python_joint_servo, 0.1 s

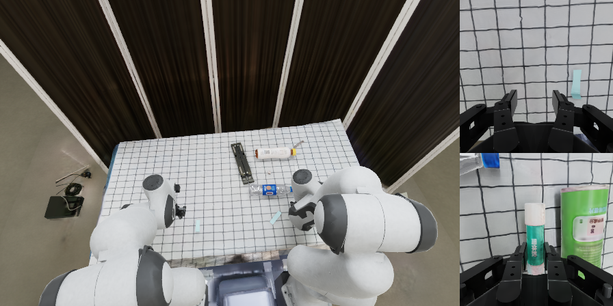R joints -31 -5 20 -167 -42 160 -11, 316 -322 63, -2 -26 -97, -7 -96 26, 20. L joints 2 -20 5 -172 3 151 -37, 310 282 116, 0 0 -100, -7 -100 0, 46. Camera -87 32 1159, 57 -2 -82, -7 -100 -3
right.servo_j([-0.549, -0.083, 0.356, -2.922, -0.739, 2.786, -0.199])
right.gripper.move(0.020)
left.servo_j([0.039, -0.355, 0.082, -2.999, 0.059, 2.644, -0.650])
left.gripper.move(0.046)

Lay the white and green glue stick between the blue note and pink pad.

right.servo_j([-0.549, -0.089, 0.353, -2.927, -0.731, 2.788, -0.205])
right.gripper.move(0.000)
